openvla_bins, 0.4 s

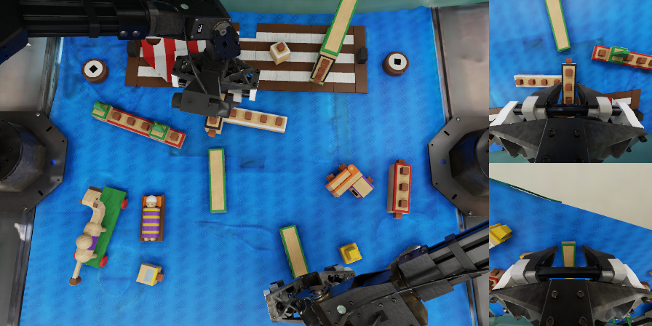R 110 229 629, -1 20 98, -97 25 -6, 59. L -54 -118 671, -5 45 89, -98 -18 3, 31. Camera 678, 0 -20 -98

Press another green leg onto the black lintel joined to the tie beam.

128 128 128 128 128 128 242 128 128 128 128 128 128 0
